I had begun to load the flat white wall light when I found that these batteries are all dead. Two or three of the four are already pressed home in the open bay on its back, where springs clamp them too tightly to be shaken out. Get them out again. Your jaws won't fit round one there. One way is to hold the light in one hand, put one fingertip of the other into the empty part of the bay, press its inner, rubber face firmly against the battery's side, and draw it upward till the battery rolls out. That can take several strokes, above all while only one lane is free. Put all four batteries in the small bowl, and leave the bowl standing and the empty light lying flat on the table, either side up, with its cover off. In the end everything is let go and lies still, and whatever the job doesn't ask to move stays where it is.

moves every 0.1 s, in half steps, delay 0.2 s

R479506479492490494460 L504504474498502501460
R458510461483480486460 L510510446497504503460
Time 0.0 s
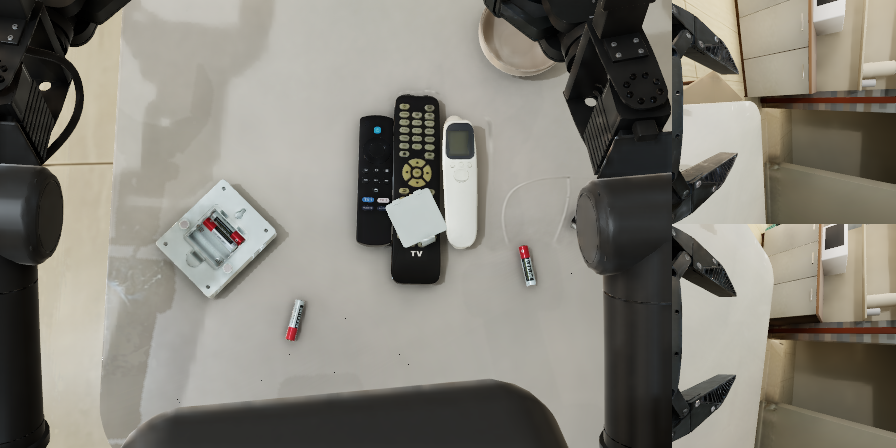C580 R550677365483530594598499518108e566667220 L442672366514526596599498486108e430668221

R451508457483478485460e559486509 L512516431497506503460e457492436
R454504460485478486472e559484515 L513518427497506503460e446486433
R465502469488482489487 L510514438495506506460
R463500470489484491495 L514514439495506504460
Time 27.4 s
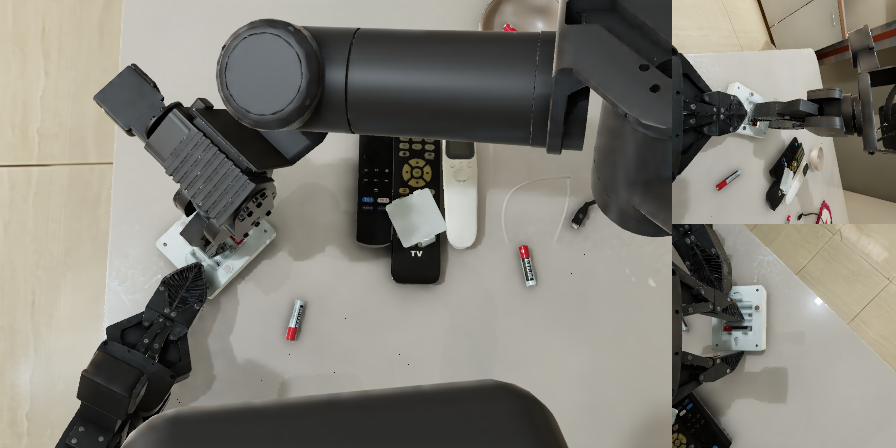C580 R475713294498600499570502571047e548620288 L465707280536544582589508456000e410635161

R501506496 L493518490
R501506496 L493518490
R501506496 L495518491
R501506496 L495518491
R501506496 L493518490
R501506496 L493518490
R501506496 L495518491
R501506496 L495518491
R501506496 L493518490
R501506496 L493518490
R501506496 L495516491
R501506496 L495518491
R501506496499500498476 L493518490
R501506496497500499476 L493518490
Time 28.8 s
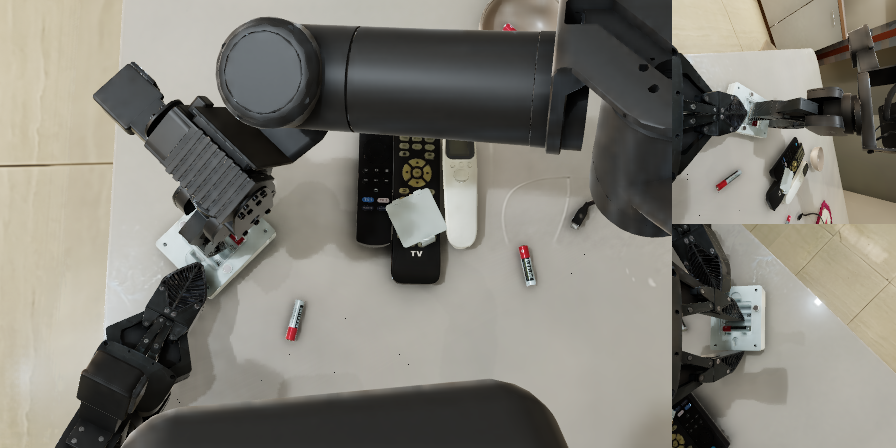C580 R475713294498600499570502571048e548620288 L465707280536544582589508456000e410635161

R502506499500500500482 L495518491
R506508498499500498487 L495518491
R504508499499502498488 L494518489
R503508497499502498488 L494518489
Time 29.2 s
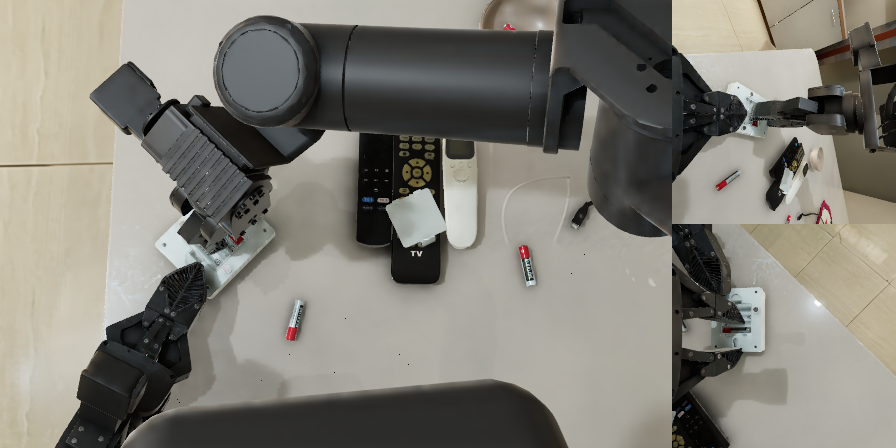C580 R474712294498600499570503571038e548620288 L465707280536544582589508456000e410635161

R501502497497500503490 L494518489
R501498497495500506490 L494518489
R501496497490500507490 L494518489
R501496497488500510490 L494518489
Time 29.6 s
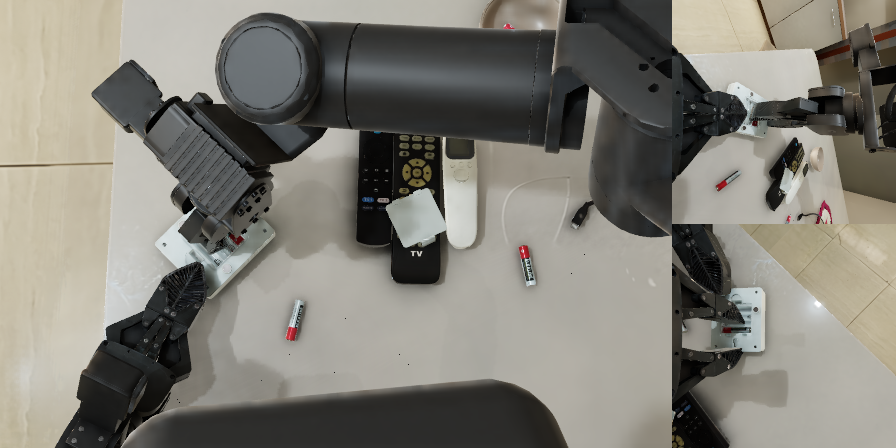C580 R474712294497600497570504571037e548620288 L465707280536544582590508456000e410635161

R499498498494500506490 L494518489
R500498500 L494518489
L494518489
L493518490
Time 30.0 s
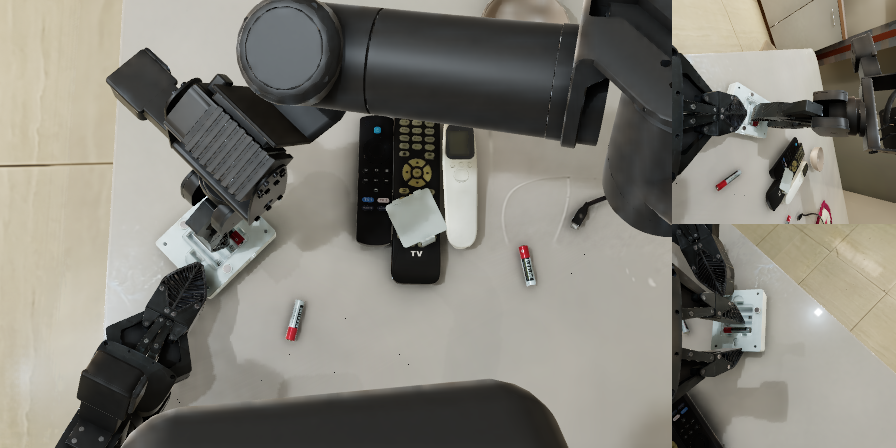C580 R474712293492599492570511570038e551620288 L465707280536544582589508456000e410635161

L493518490
L494518489
L495518491
L493518492
L493518490
L493518490
L493518492
L493518492
L493518490
R502500499510500491514 L493518490
R506502500519500481512 L493518492
R504506499523500478509 L493518492
R501506497521500479500 L493518490
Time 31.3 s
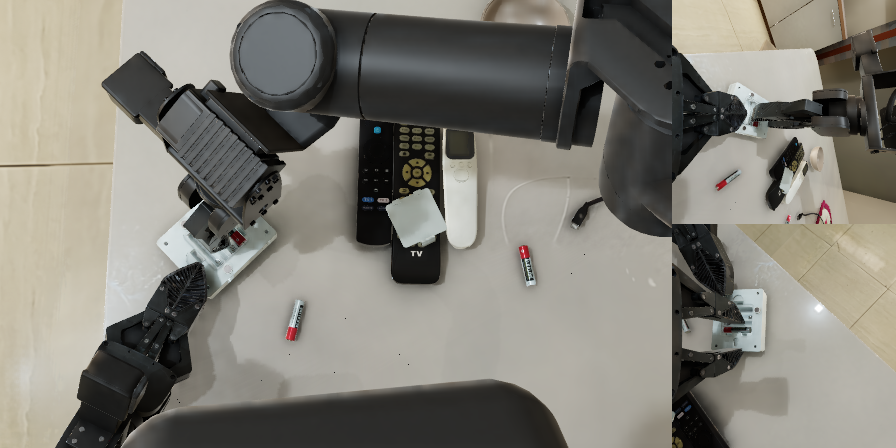C580 R475712294496600497571505571042e549620288 L465707280536544582589508456000e410635161

R499504496513500488500 L493518490
R501506496 L493518492
R504506499 L493518492
R504506499 L493518490
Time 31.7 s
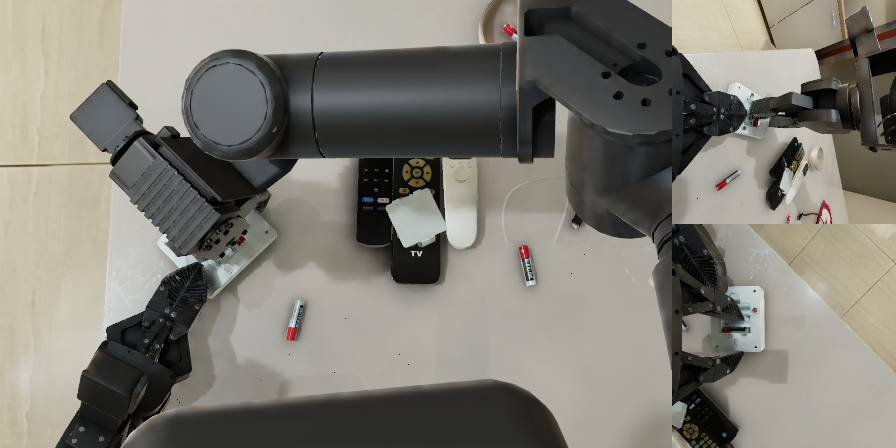C580 R475712294507599508570489570048e544620288 L465707280536544582589508456000e410635161

R504506499 L493518490
R504506499 L493518492
R504506499 L493518492
R504506499 L493518490
R504506499 L493518490
R504506499 L493518492
R504506499 L493518492
R504506499 L493518490
R504506499 L493518490
R504506499499500498477 L493518492
R504506499499500498477 L493518492
R507506502499500498483 L493518490
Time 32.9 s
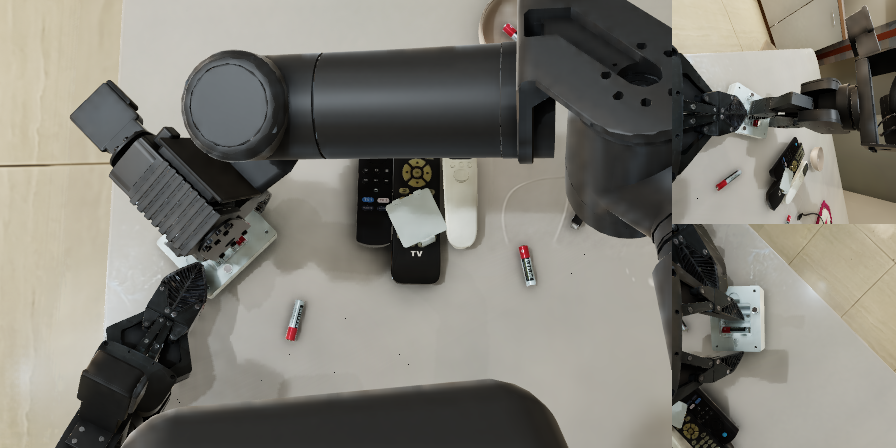C580 R475712294507599508570489570046e544620288 L465707280536544582589508456000e410635161

R506508498499500498489 L493518490
R506508498499500498489 L493518490
R506508498499502498489 L493518490
R503504497495502504490 L493518492
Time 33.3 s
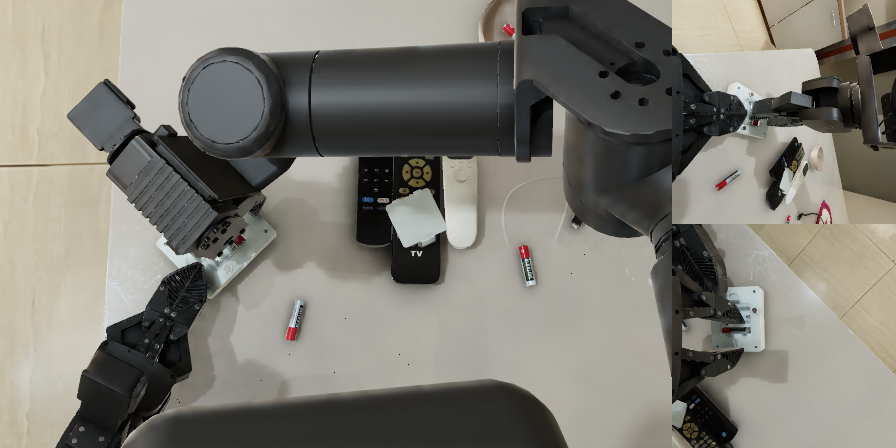C580 R474711294507599508570489571038e544620288 L465707280536544582589508456000e410635161

R498500494488500510490 L493518492
R499498496485500513490 L493518490
R501498496484502516490 L493518490
R501496497484502516490 L493518490
R502496499484500516490 L493518492
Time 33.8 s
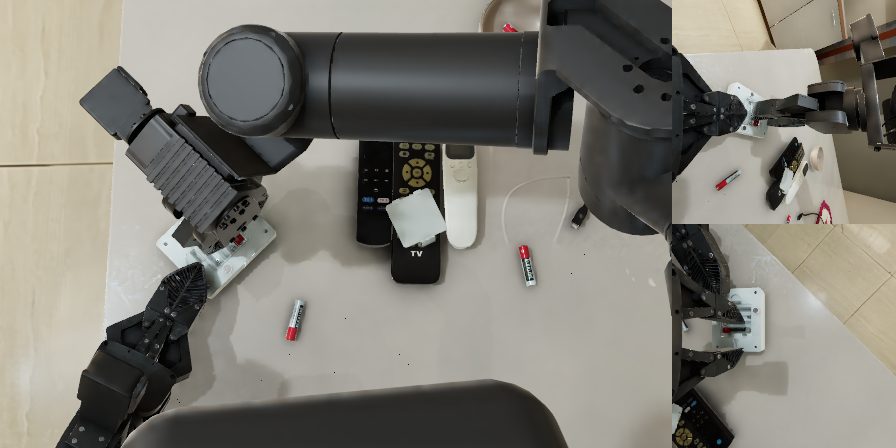C580 R474711294500600501570499571038e547619288 L465707280536544582589508456000e410635161

R502496499484500516490 L493518492
R504496501485502513490 L493518490
R505494503490502509490 L493518490
R506494505494500506490 L493518492
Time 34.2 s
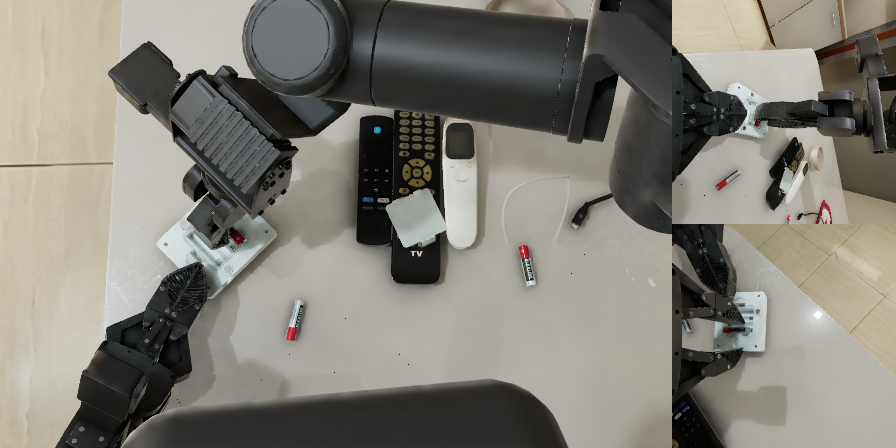C580 R474710294489599490570515570037e552619288 L465707280536544582589508456000e410635161

R508500506505500494491 L493518492
R508504506516502484495e489510497 L493518490
R506502505521500481500e480510496 L493518490
R499498496517500482500 L493518492
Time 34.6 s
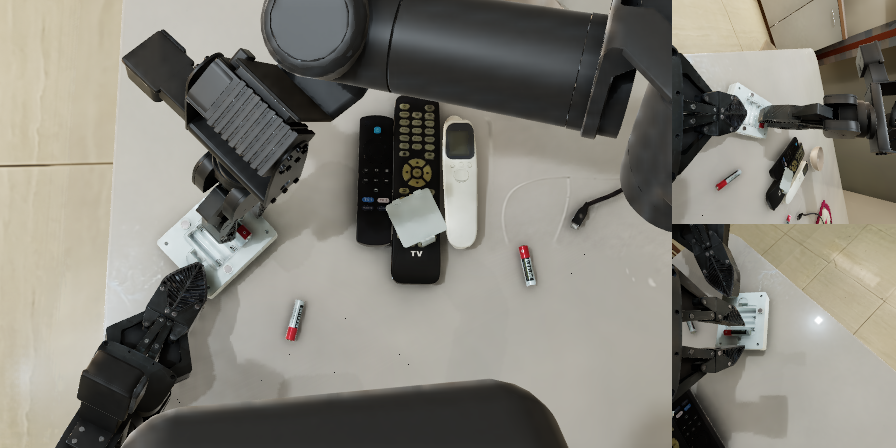C580 R476709295489599489570515570030e553619288 L465707280536544582589508456000e410635161

R496498493509498489500 L493518490
R496500493 L493518490
L493518492
L493518492
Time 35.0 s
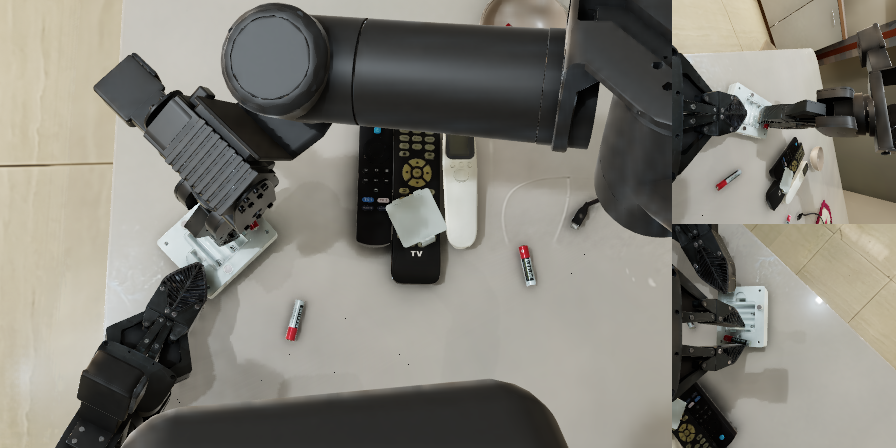C580 R476709294500600499571501571027e550620288 L465707280536544582589508456000e410635161

L493518490
L493518490
L493518492
L493518492
L493518490
L493518490
L493518492
L493518492
L493518490
R501500502500510500494 L493518490497500503504
R501500502500520500494 L493518492
R502504499501512502489 L493518492
R499506498501502502489 L493518492495500504500
R501506497500500500489 L493518492495500504500
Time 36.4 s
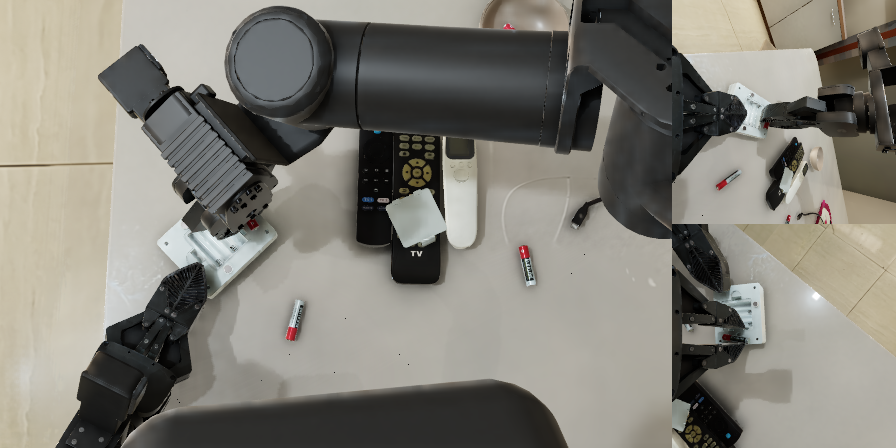C580 R476709295500600500576500565022e550620288 L465707280536544582589508456000e410635161

R501506496498502501491 L493518492
R500506494498502501492 L493518490
R500506494498500501494 L493518490
R511478501498500501495 L496504495
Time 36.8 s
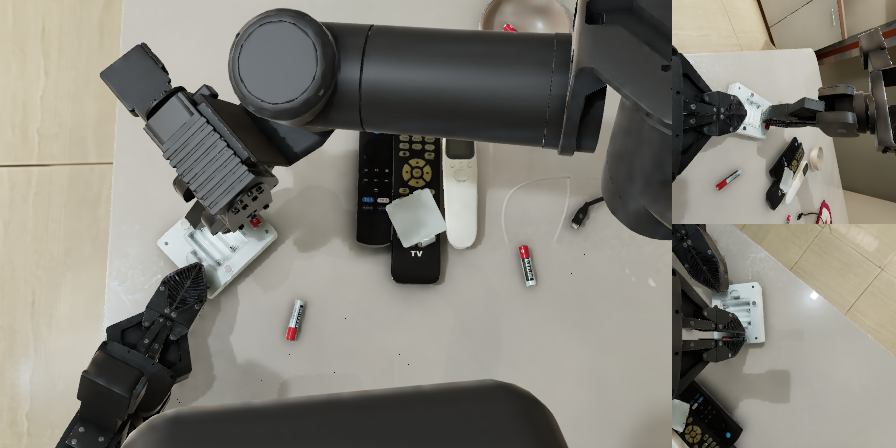C580 R476709296500600501576499565010e551621288 L465707280536544582589508456000e410634161

R521452508498500501495 L500492500
R539454532500500500495 L491478497
R551470543500500500504e541460510 L478462496
R560480544e545464509 L475452500
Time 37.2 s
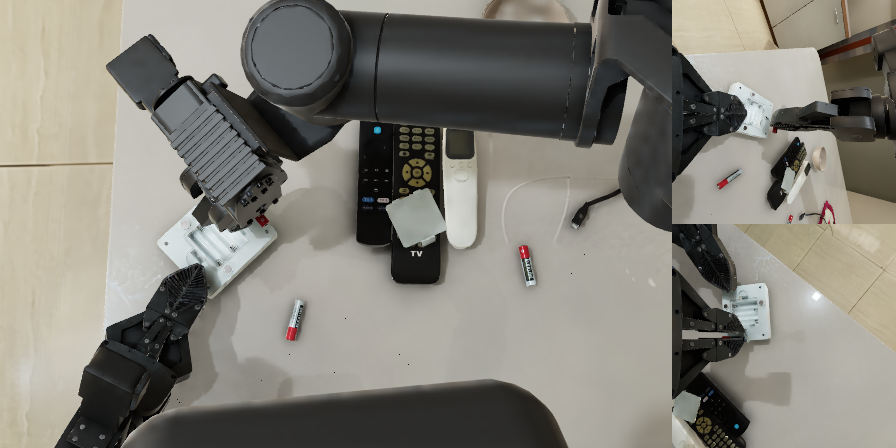C580 R480704296500600500576500565009e554618289 L465707279536547581589508456000e409633160

R562488545 L461452497
R562496543 L448454493
R562498543 L441454493
R541498531 L461468497
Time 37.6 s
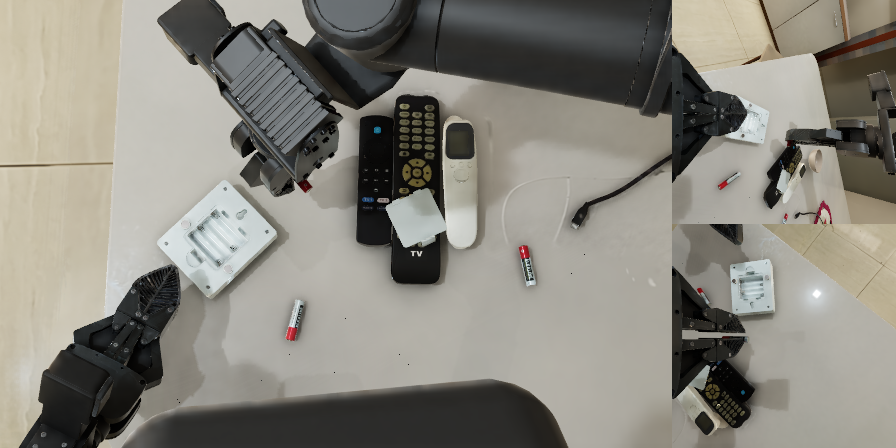C580 R491701304500600499576501565009e562612290 L458699278536548580589508456000e406626158

R539498532 L468472498
R549498537 L463468497
R563496547 L457464497
R539496532 L472474498
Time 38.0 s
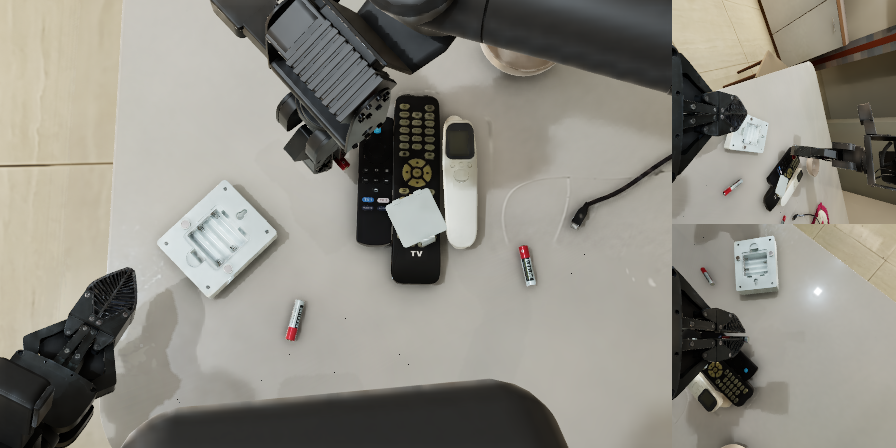C580 R501701311500600499576501565009e567611289 L450693276535548580589508456000e403618156

R539498530 L479480500
R551498536 L479478500
R565496547 L475476500
R539496532 L485482500
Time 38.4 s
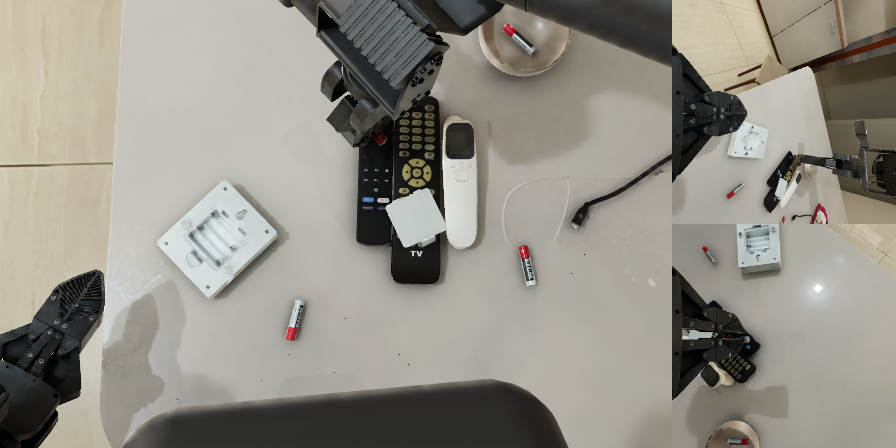C580 R510701317500600499576501565009e572609289 L444689275536548580589508456000e402612154

R538496528 L494490502
R551498534 L501492504
R562498545 L501492504
R539496530 L501492504
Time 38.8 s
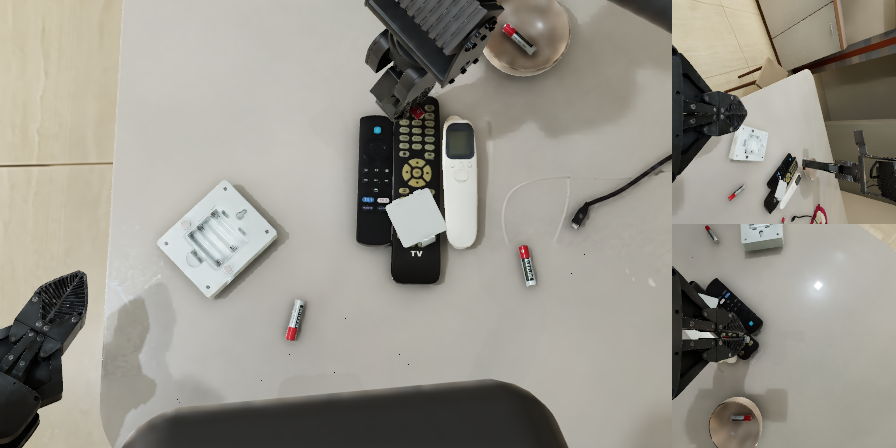C580 R520701324500600499576500565009e575608288 L441687275535548580589509456000e402610154

R538496528e513476500 L501492504
R551498534e515468500 L499494503
R569496547
R544496528
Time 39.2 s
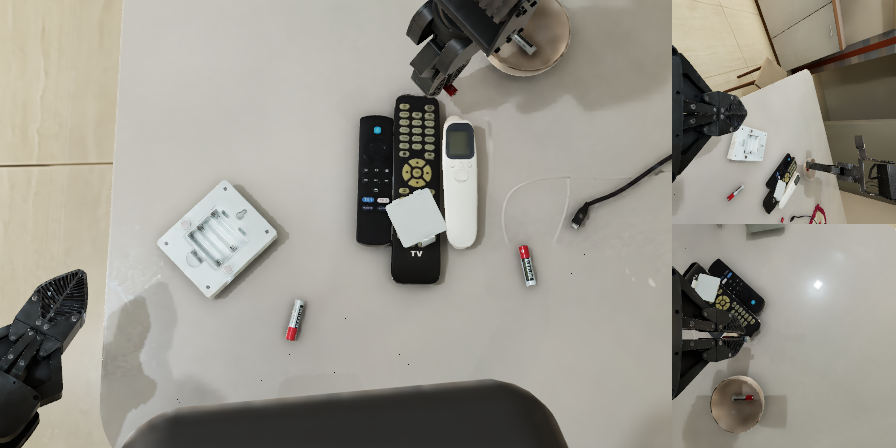C580 R529700331499600499576502565009e577606288 L441687275535547581589509456000e402610153

R541498525
R553500534e510474499
R561500540e508468500
R544498528
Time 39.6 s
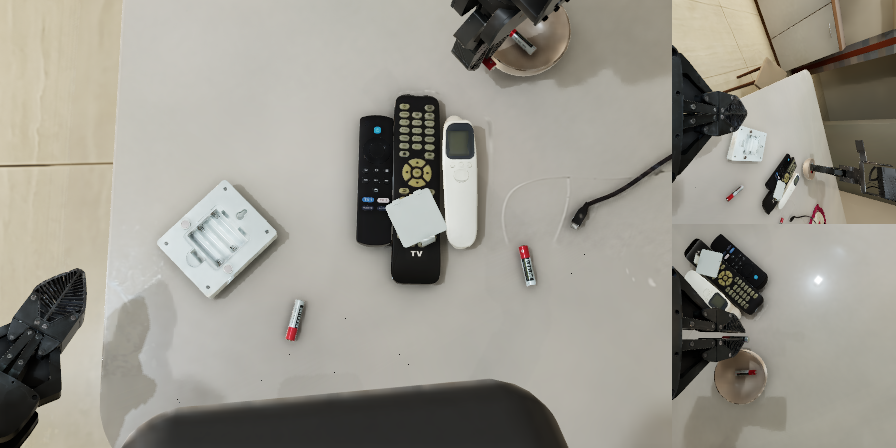C580 R538700337499600499576501565009e579603288 L441686275535547581589509456000e402610153

R533510519
R529522518
R530524516
R522520510
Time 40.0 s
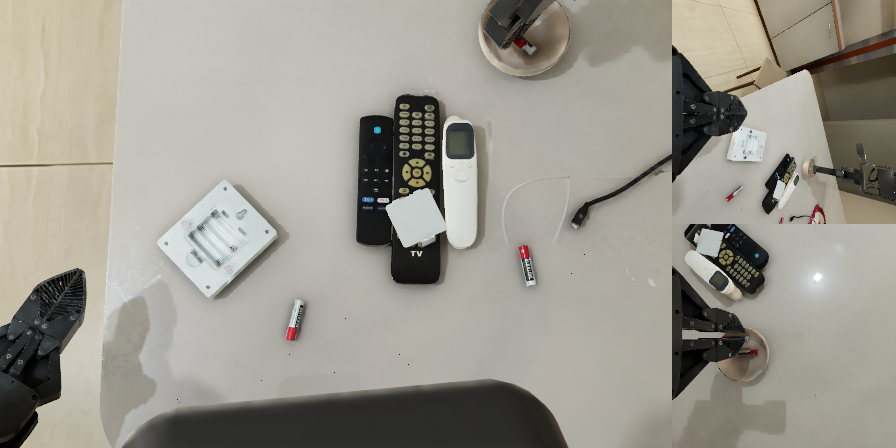C580 R547701343500600500576500565009e579599288 L441686275535547581589509456000e402610153

R516516505e498492501
R509516501e496494501
R509512503
R507514502
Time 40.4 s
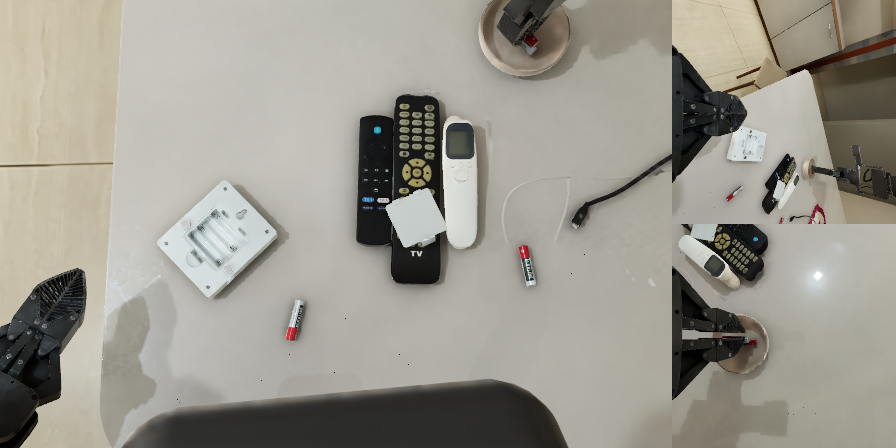C580 R550705345500600499576501565009e578600288 L441686275535547581589509456000e402610153

R507516502
R506518498
R504518499
R503514497
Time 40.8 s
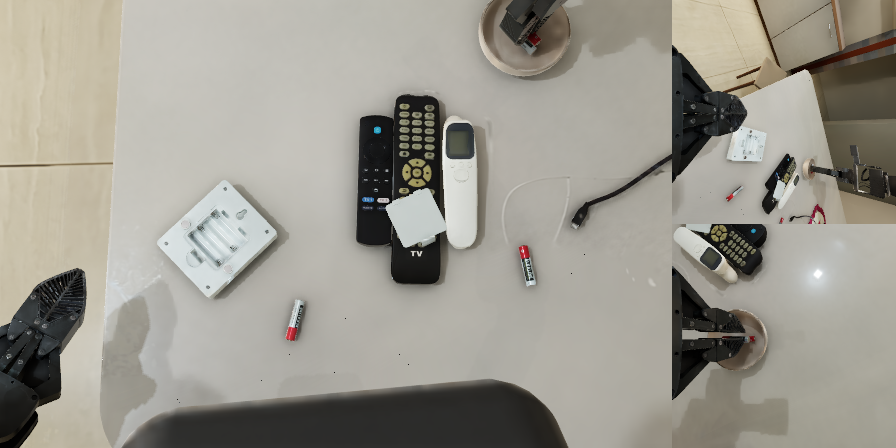C580 R551707346500600500576500565009e577600289 L441686275535547581589509456000e402610153

R503508497
R501504497
R501504497
R501504497
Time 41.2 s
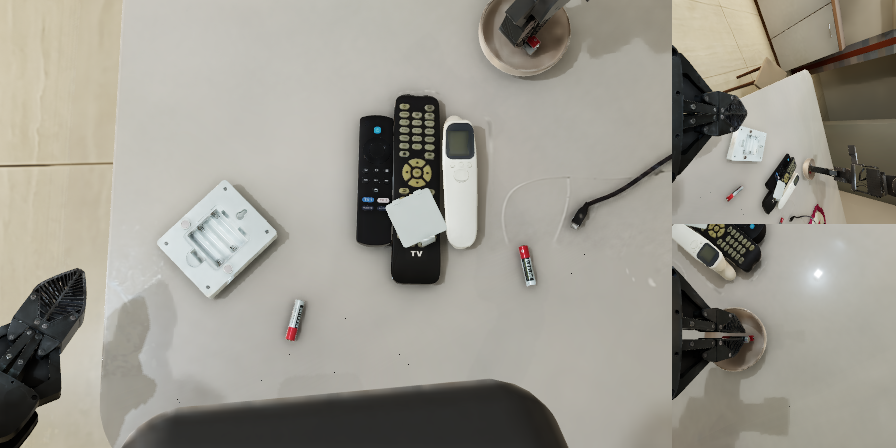C580 R552709346500600500576500565009e577601289 L441686275535547581589509456000e402610153

hold
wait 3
R500492500500500500531
R500486500501500502531
R498460494501506502524
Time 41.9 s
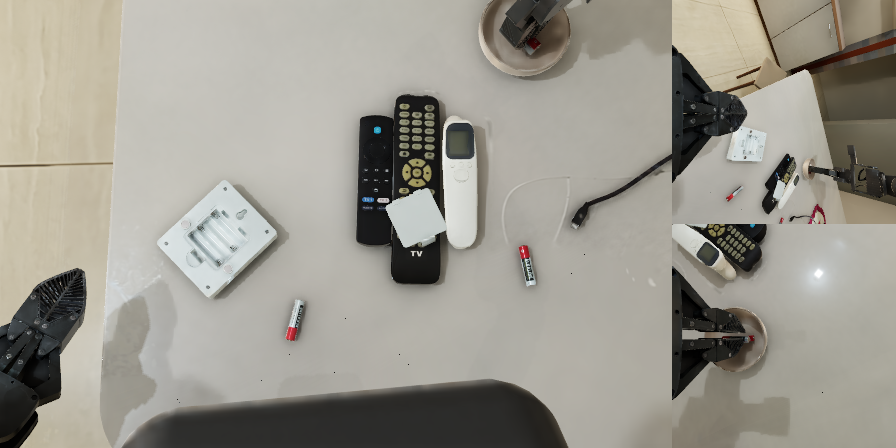C580 R552710346500600500576500565012e577601289 L441686275535547581589509456000e402610153

R501436489502512499509
R497446470503514501500
R498466446501516502500
R502482434499516503500
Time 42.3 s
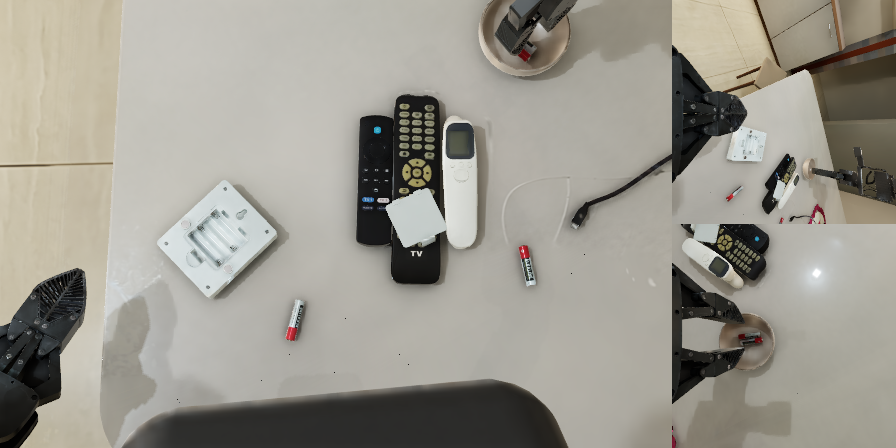C580 R552702343500600500580500560039e581599287 L441686275535547581589509456000e402610153

R500492433501514502500
R501498429500512500500e556494466
R501502424498512501500e554494464
R505500456499506498500
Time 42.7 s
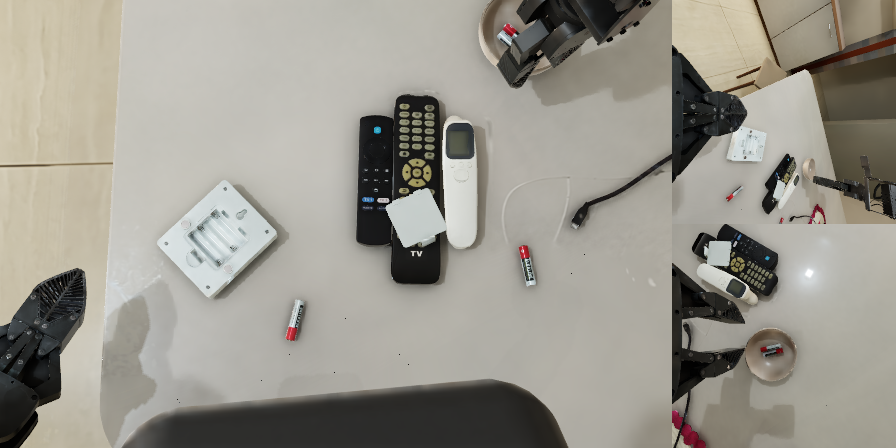C580 R551698330500600500586500550039e593599281 L441686275535547581589509456000e402610153

R503498457500506500500
R500498439500512500500
R505500423498514501500
R501502451498506501500
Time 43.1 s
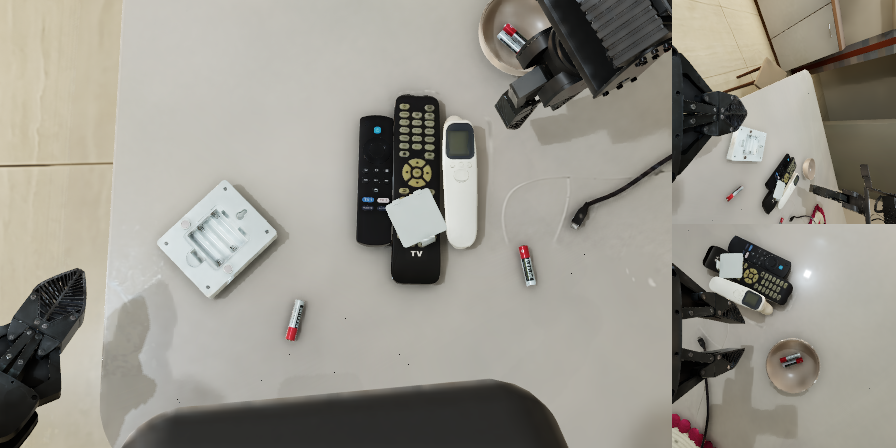C580 R551698320500600501590500544039e601598276 L441686275535547581589509456000e402610153

R501502451500506500500
R499500437500512500500
R502504420498512501500
R501502451498506501500
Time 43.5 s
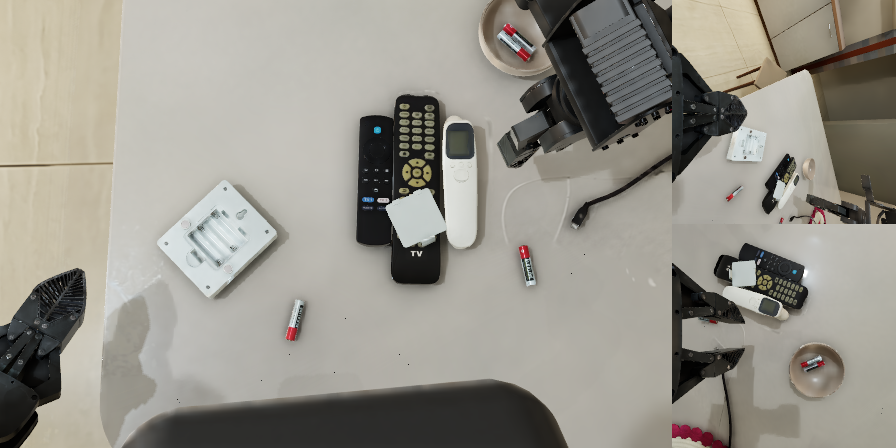C580 R551698309500600501593500537039e608599269 L441686275535547581589509456000e402610153

R501502449498508501500
R501500437500512500500
R499502423498512501500
R500502454498506501500e518514469
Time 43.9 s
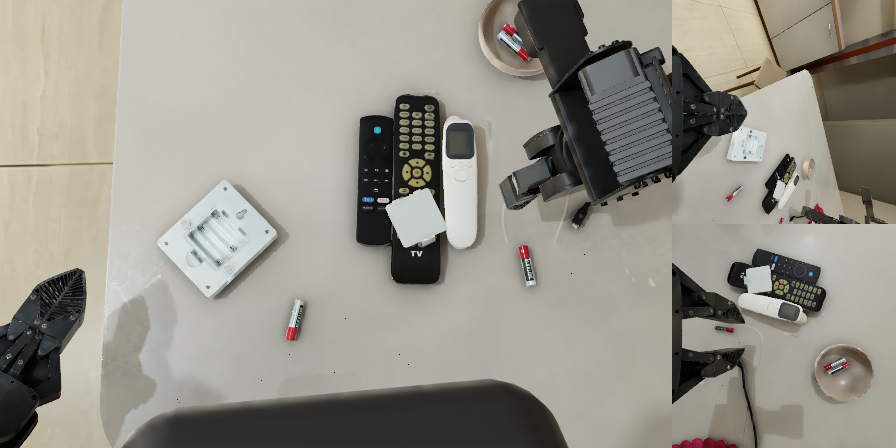C580 R552698297500600501595500530039e613600262 L441686275535547581589509456000e402610153

R499508463498506501500e513516475
R499512465500508500500
R500512460498508501500
R501510468498506501500
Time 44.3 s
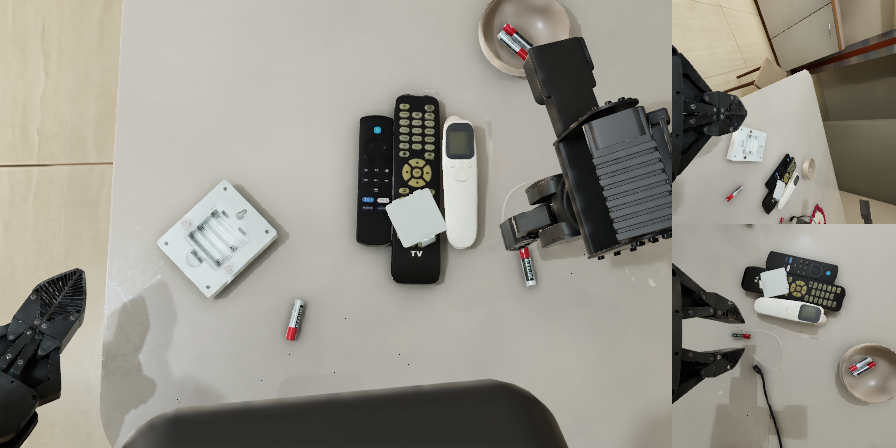C580 R552700288500600501597500524039e617602256 L441686275535547581589509456000e402610153

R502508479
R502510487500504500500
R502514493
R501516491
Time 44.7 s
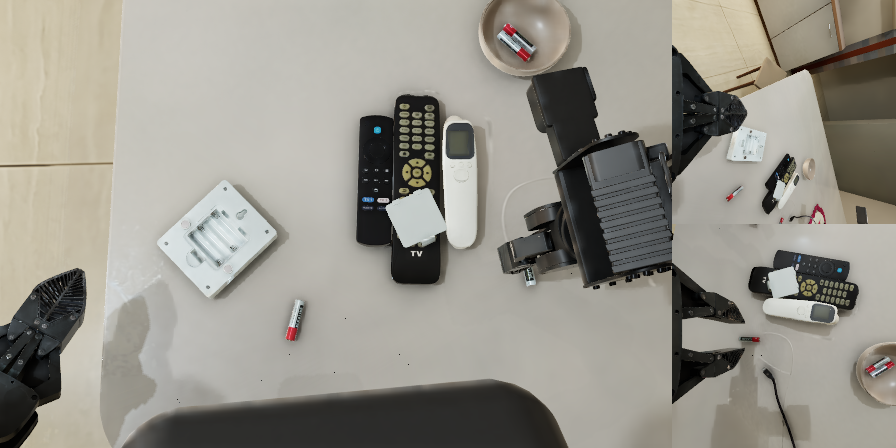C580 R552702283500600500598500520039e619603253 L441686275535547581589509456000e402610153

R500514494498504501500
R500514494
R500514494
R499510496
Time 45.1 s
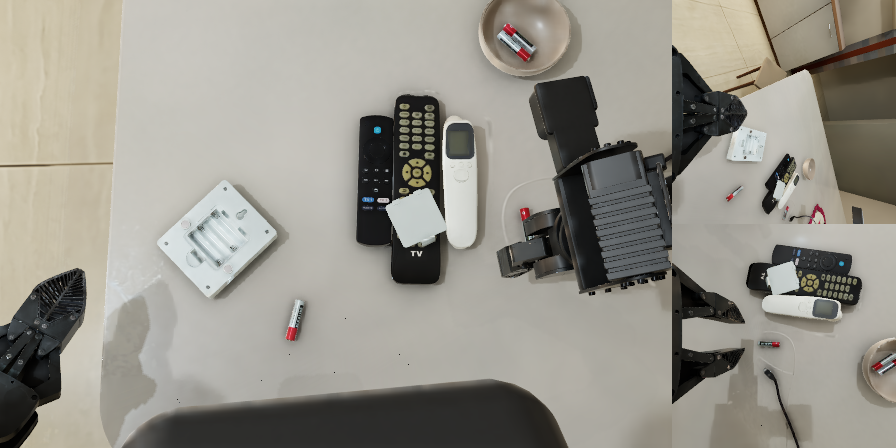C580 R552704282499600500598500518039e619604252 L441686275535547581589509456000e402610153

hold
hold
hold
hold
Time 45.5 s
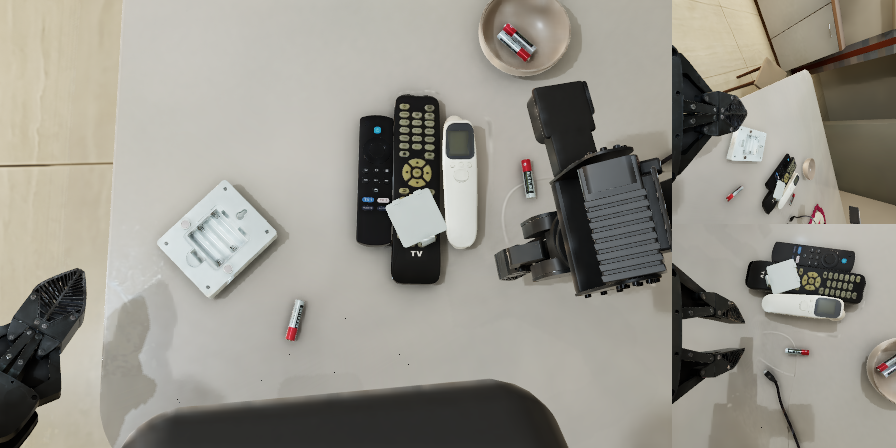C580 R552706282499600500599501517039e619605252 L441686275535547581589509456000e402610153

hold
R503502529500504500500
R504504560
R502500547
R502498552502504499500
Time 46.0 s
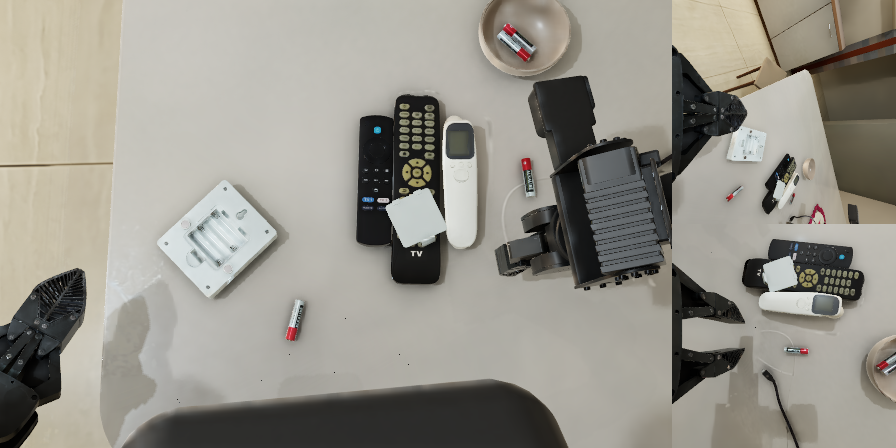C580 R552707284499600499599501516039e618605254 L441686275535547581589509456000e402610153

R503502562500506500500
R503500577504506499500
R502498546
R500508534
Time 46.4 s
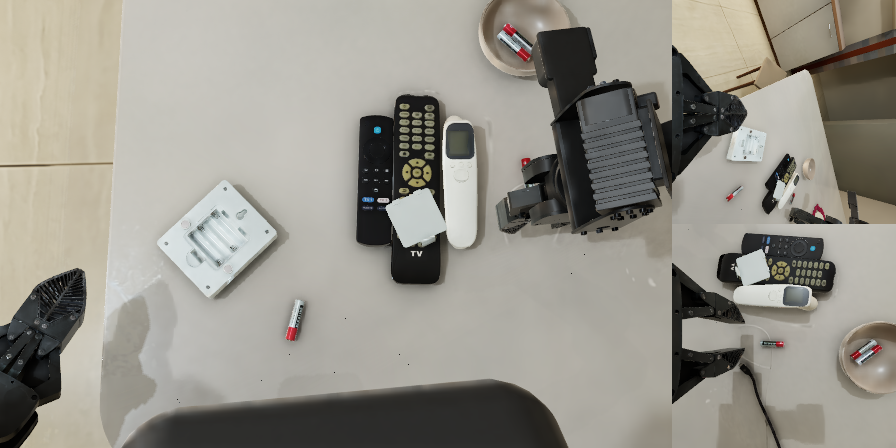C580 R553708296500600499599500513039e615605259 L441686275535547581589509456000e402610153

R500516534
R502518533500502500500
R501514525
R501510516
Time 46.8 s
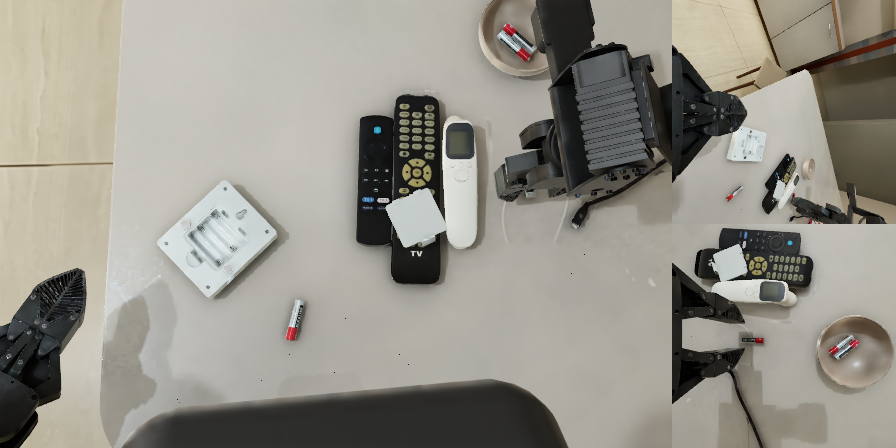C580 R553710303500600500599500512039e611606263 L441686275535547581589509456000e402610153

R500512508e496514501
R501514502e497516499
R498514501
R499512503
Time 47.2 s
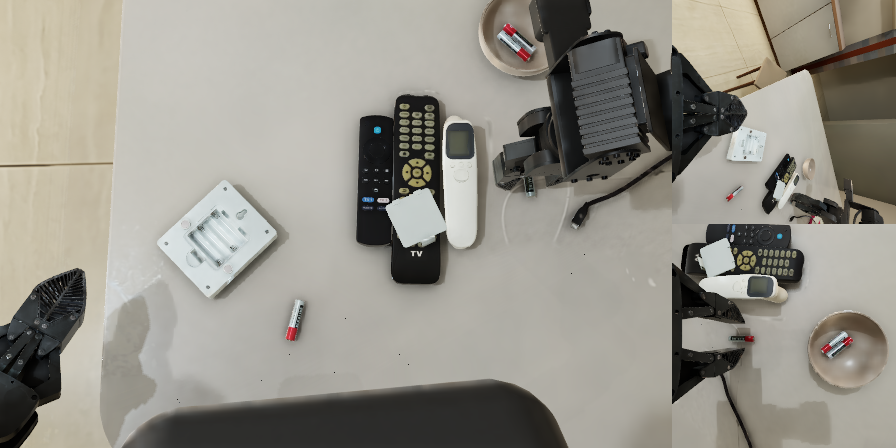C580 R553713306500600500599500511039e610607265 L441686275535547581589509456000e402610153

R499512503
R501514502
R498508501
hold
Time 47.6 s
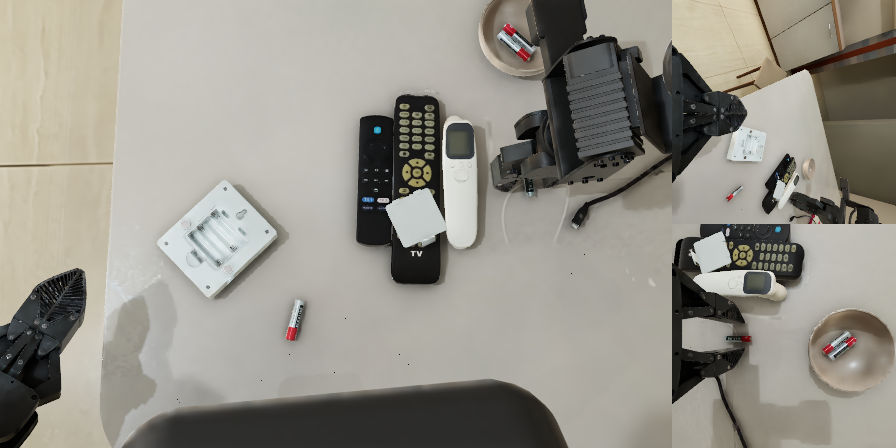C580 R553716306500600500599500511039e609609266 L441686275535547581589509456000e402610153

hold
hold
hold
R500500500500500500461
R500500500500500500461
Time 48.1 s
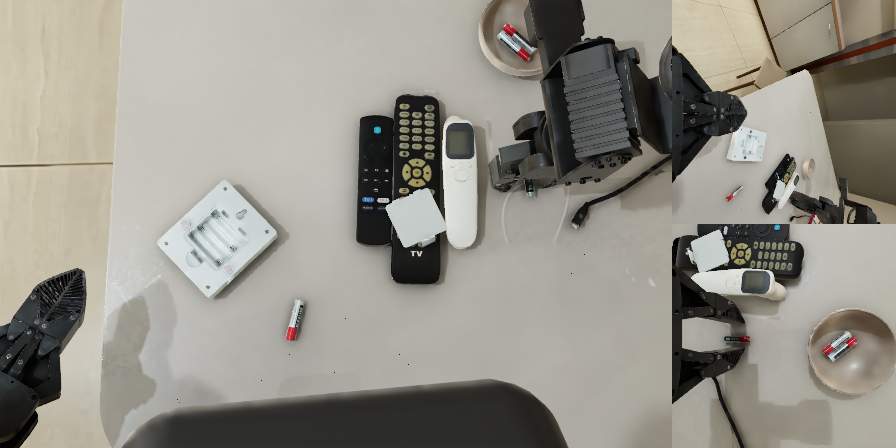C580 R553716307500600500599500511039e609610266 L441686275535547581589509456000e402610153

R499502498500500500471
R499500496498500501490
R501500497498500501492
R501500497500500500492
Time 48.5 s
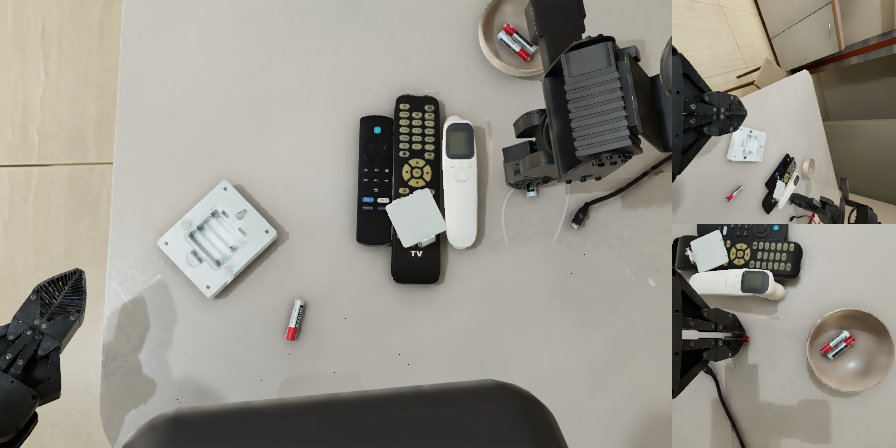C580 R553716307500600500599500511009e609609266 L441686275535547581589509456000e402610153

R500500500500500500492
R499500498
hold
R501470504
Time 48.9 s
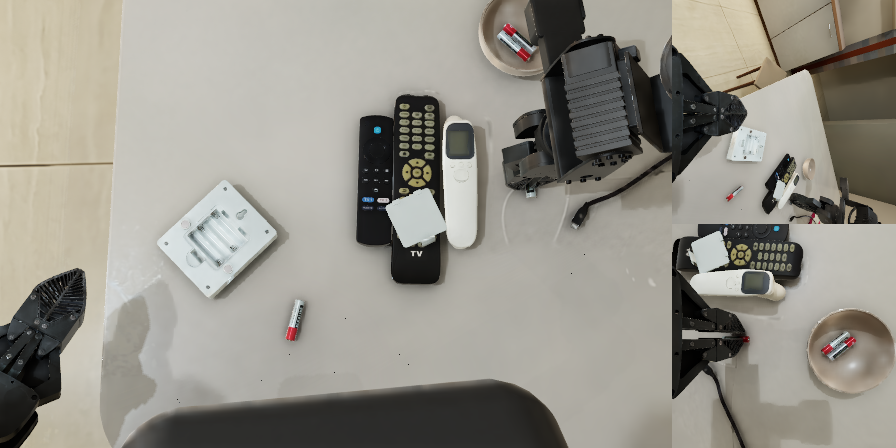C580 R553716307500600500599500511009e609609266 L441686275535547581589509456000e402610153

R500440508
R499420544
R496416573
R497444589
R496474587
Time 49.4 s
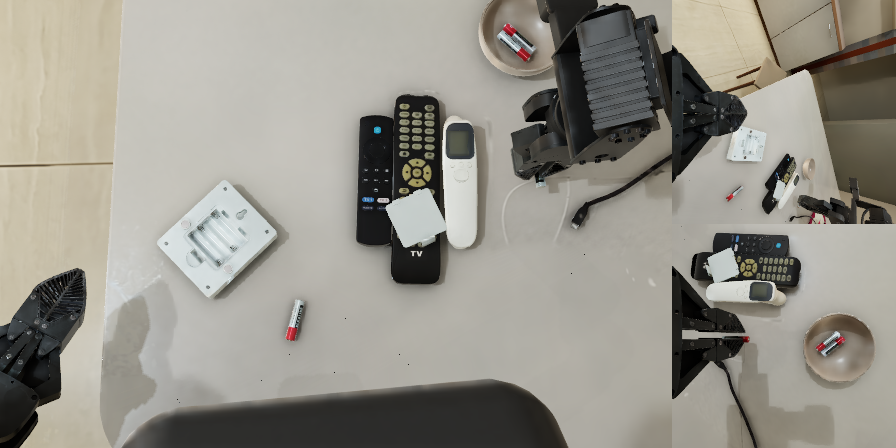C580 R553705310500600498599500511009e608606267 L441686275535547581589509456000e402610153

R495490579
R495492552e474508523
R496492554e469508522
R497500564
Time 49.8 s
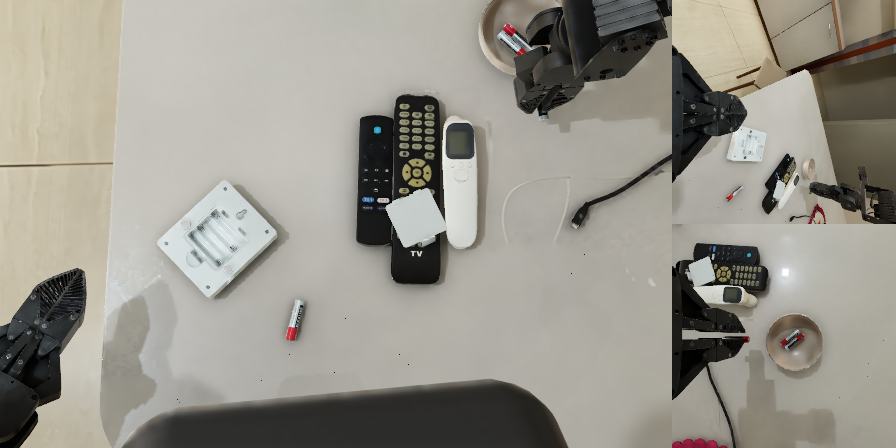C580 R553700325500600499599500511009e601603275 L441686275535547581589509456000e402610153

R494498573
R497494551
R498504540
R497514539
